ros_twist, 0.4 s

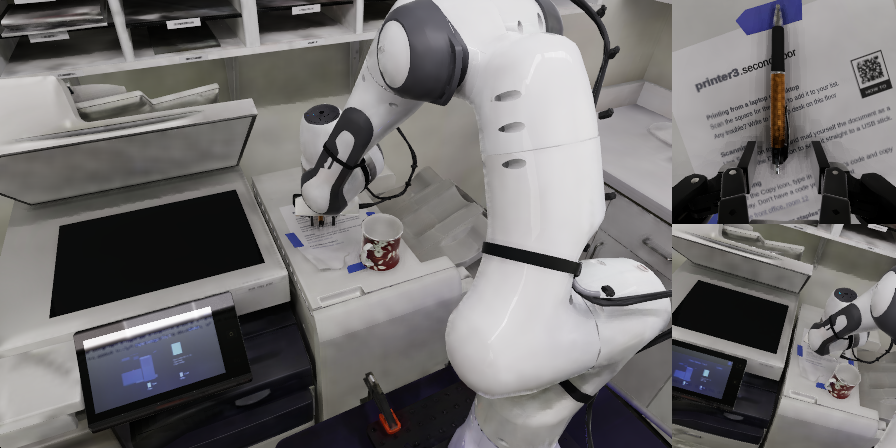R 634 -6 2, 24 -10 -96, -40 -91 0, 48. Camera -184 358 710, 70 -34 -63, -44 -90 0

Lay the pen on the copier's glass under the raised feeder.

twist: {linear: {x: -0.001, y: 0.000, z: 0.002}, angular: {x: 0.00, y: 0.00, z: 0.00}}
gripper: {position: 0.047}
